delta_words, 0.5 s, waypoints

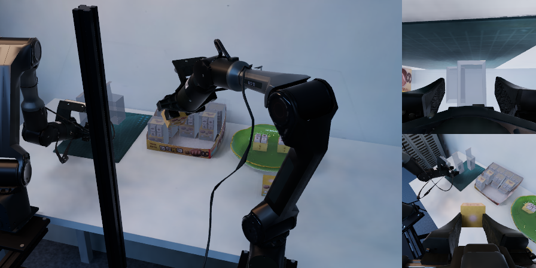R -59 558 1022, -37 75 55, 87 7 49, 39. L -366 758 1289, 31 43 85, -94 -1 35, 68. Camera 803, 0 52 86, 100 0 0

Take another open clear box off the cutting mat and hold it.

R right 0 close 10 L right 8 down 12 away 25 ccw 1 open 1
